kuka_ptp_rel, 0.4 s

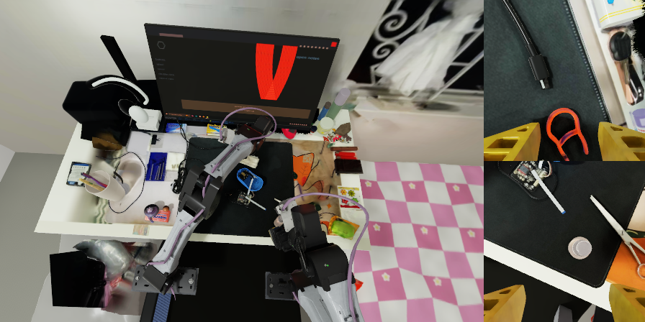R joints 18 43 44 -64 -3 -6, 169 -156 161, 43 20 -88, 42 -91 0, 57. L joints -31 148 129 -58 -26 -100, 507 3 33, 41 28 -87, 89 -34 31, 39. Camera 46 -19 901, 41 1 -91, 5 -100 2

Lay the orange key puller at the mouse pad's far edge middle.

L: PTP_REL {A1 -2.14, A2 -7.25, A3 -2.17, A4 -6.60, A5 -0.82, A6 -2.98}
L: GRIP(39.4)
